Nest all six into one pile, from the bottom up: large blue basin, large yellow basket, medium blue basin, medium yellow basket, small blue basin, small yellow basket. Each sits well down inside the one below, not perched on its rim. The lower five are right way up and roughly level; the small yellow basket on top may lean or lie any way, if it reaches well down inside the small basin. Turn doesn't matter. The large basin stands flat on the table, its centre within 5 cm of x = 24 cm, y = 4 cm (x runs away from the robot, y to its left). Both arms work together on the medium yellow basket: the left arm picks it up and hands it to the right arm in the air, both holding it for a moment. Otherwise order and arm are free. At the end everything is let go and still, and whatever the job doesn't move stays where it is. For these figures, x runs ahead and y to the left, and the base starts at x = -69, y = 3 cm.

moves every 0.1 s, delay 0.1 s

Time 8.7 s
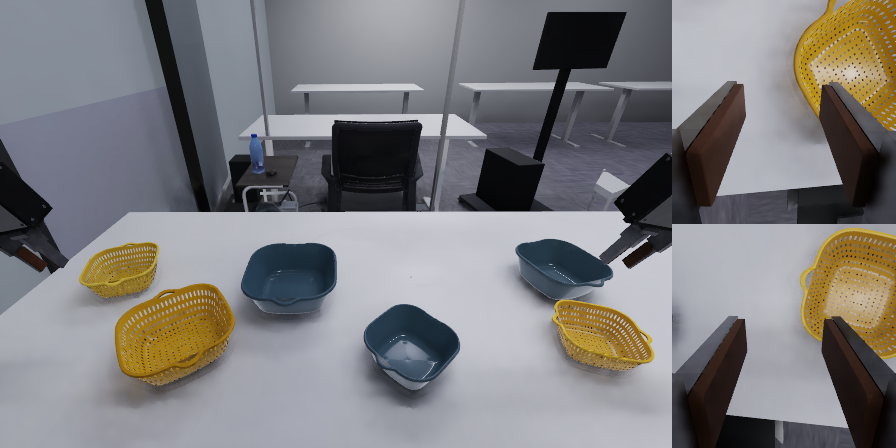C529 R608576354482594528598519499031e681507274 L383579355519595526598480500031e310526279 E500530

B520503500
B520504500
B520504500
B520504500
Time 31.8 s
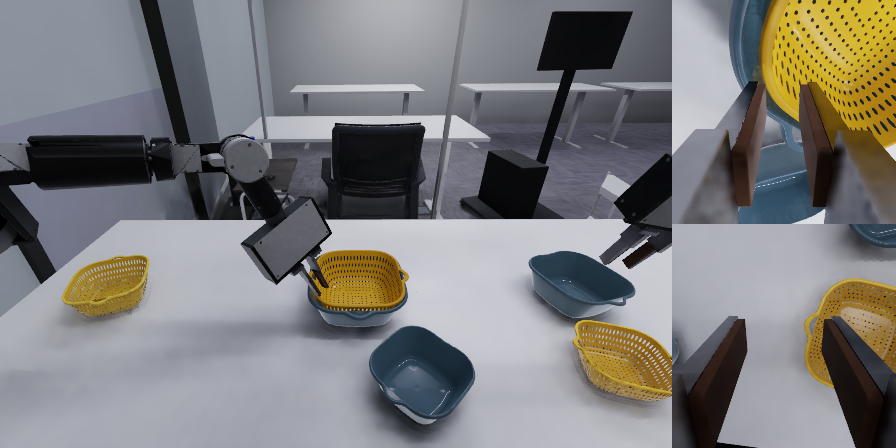C530 R609577351482594528598519498031e681507269 L491604369541591501567469568019e387530328 E500530

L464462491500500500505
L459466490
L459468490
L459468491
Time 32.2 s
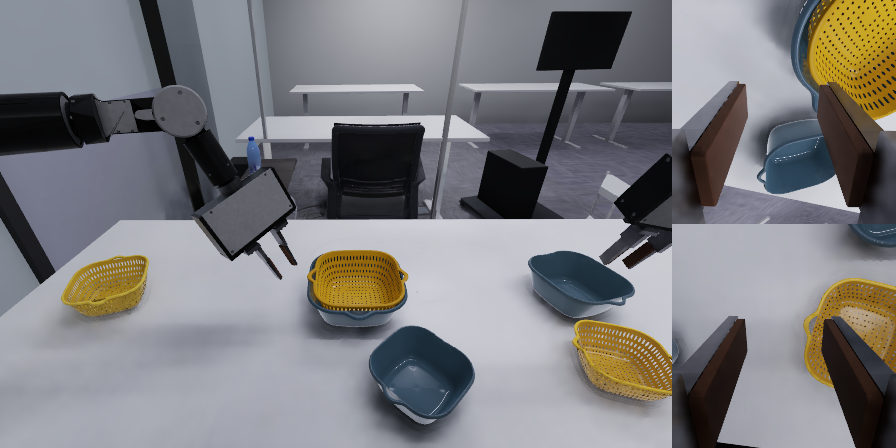C530 R609577351482594528598519498031e681507269 L473587364540591501567470568029e370521321 E500530

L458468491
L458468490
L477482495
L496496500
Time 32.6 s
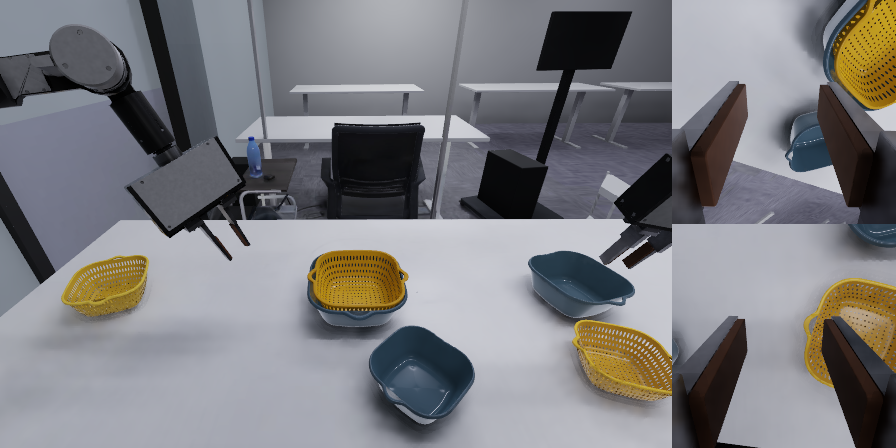C530 R609577351482594528598519499031e681507270 L458576361541591501567470568029e358518316 E500530

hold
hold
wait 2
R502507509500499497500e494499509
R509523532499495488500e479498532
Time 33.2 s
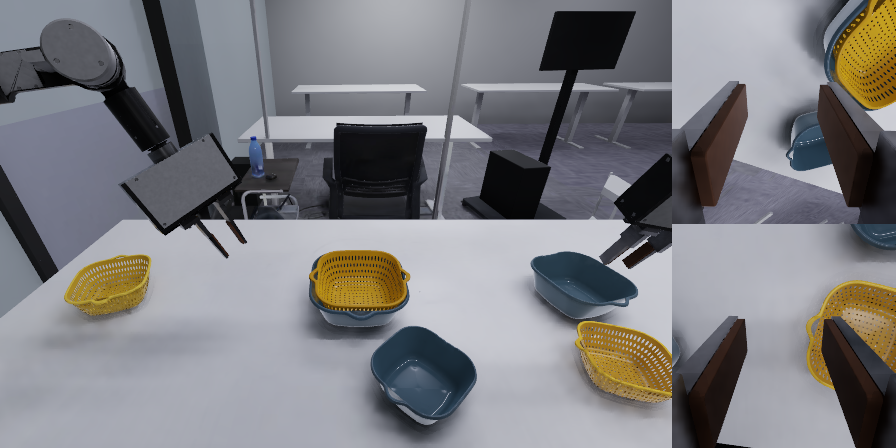C530 R610578352484595528598517499031e678507275 L457576361541591501567469567029e357517315 E500530

R515543555498491479500e461501558
R514558564496487474500e448510572
R510565562495485473500e443520574
R502559548495487478500e450526560
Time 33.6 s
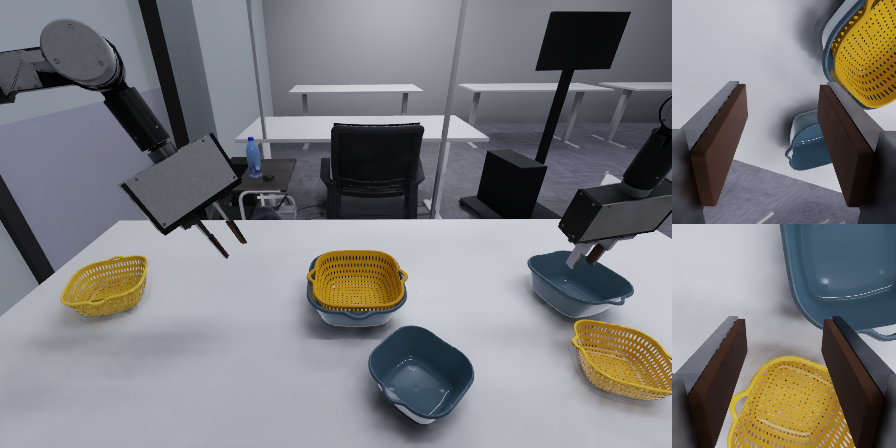C530 R616596375510596524598486514031e664509294 L457576361541591501567469568029e357517315 E500530

R498538528496491486500e467520537
R498516509499496495500e487508513
R499503501
hold
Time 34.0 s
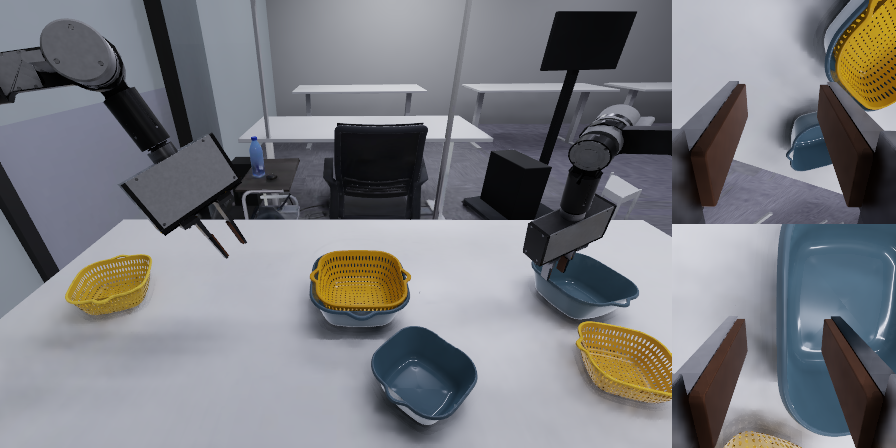C530 R616610386524594522592470526031e652516309 L457576361541591501567469567029e357517315 E500530

hold
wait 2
R502505500
R504510500
R505512499
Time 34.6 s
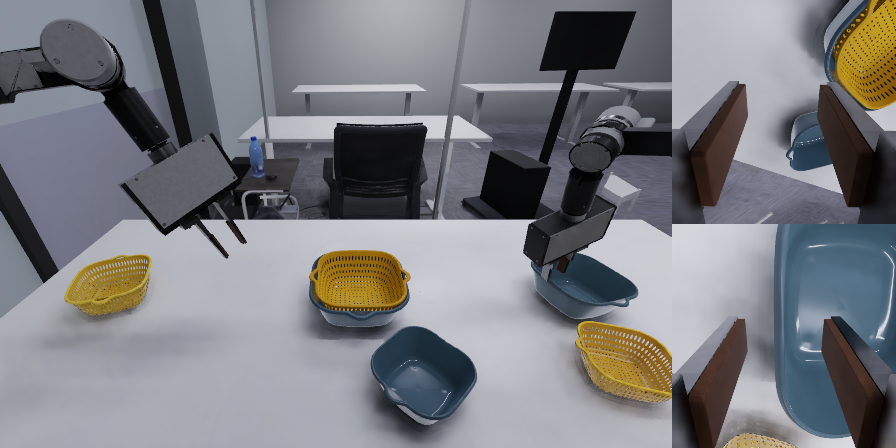C530 R617611386524594523592470526031e652516309 L457576361541591501567469567029e357517315 E500530

R505512499
R504511500
R503511501
R503512502
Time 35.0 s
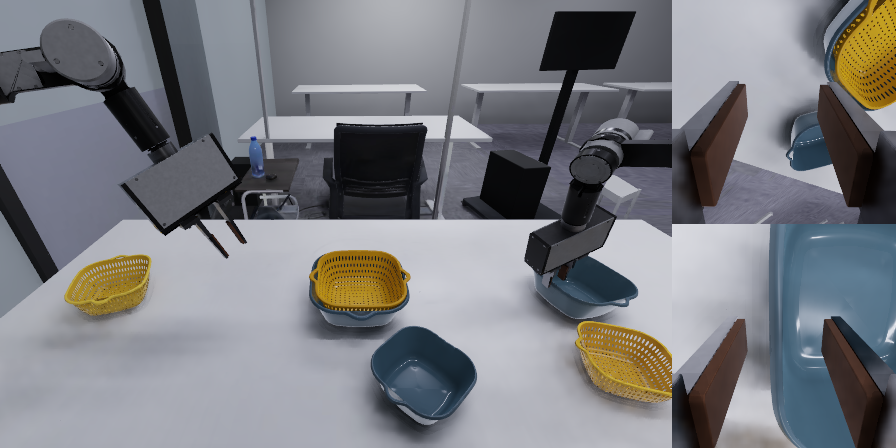C530 R619616386524594523592470526031e653518310 L457576361541591501567469567029e357517315 E500530

R503511502
R503508502499500500489
R502505501499500500489
R500503500500500500475
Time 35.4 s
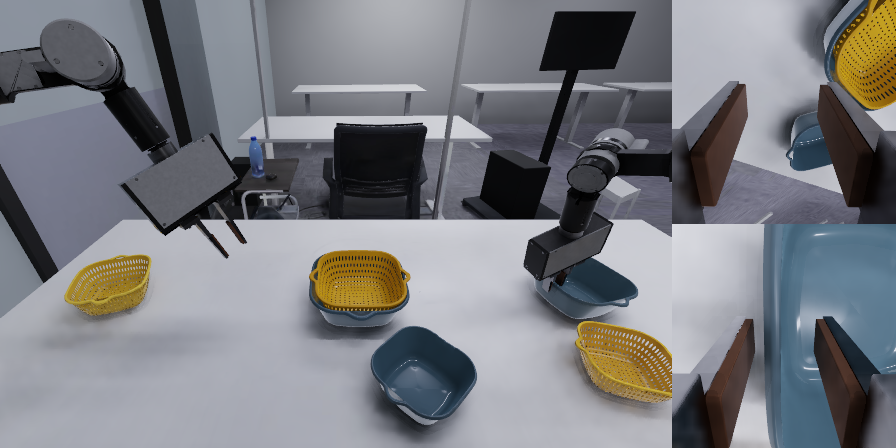C530 R620620387524594522592470526022e654520311 L457576361541591501567469567029e357517315 E500530

R500501500500500500478
hold
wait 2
R500494500
R500488500
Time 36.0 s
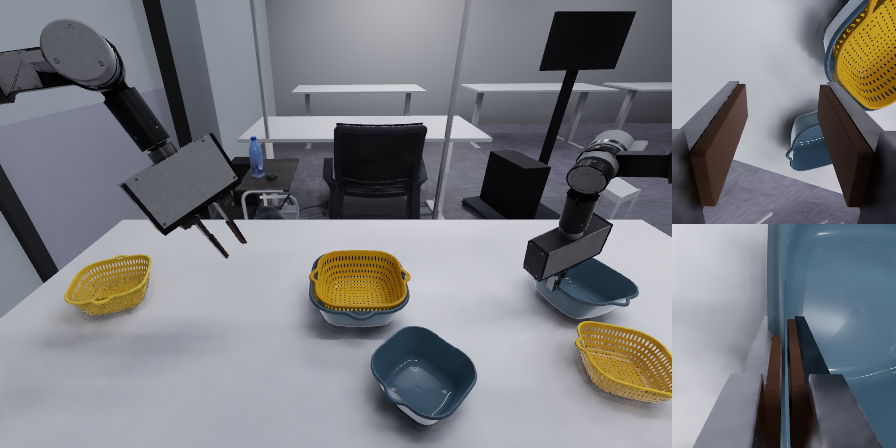C530 R620620387524594522592470526002e653520310 L457576361541591501567469567029e357517315 E500530

R497479501
R495473500
R491472500
R488472501
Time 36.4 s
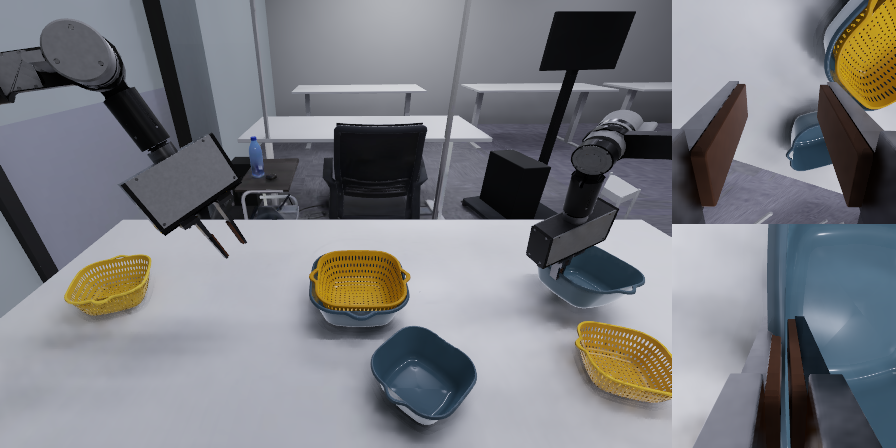C530 R618610386524595522592470526002e652517309 L457576361541591501567469567029e357517315 E500530

R484474501
R480474500
R477475500
R475475500
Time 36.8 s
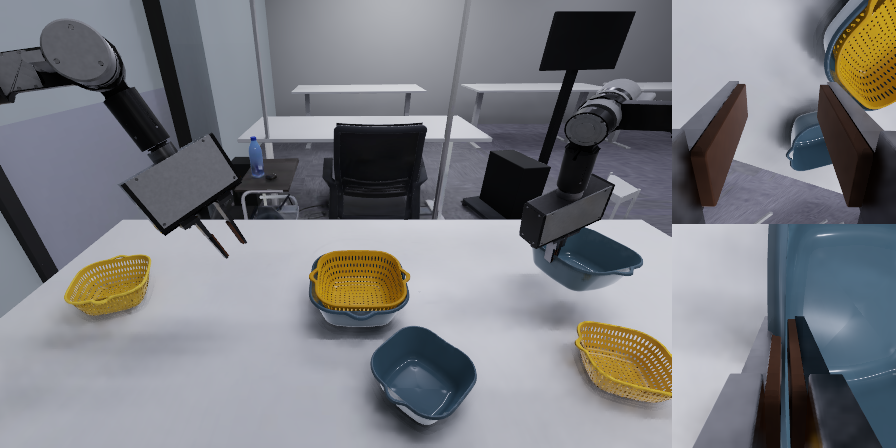C530 R611599386524595522592470526002e647512308 L457576361541591501567469567029e357517315 E500530

R485486500
R496497501
hold
hold
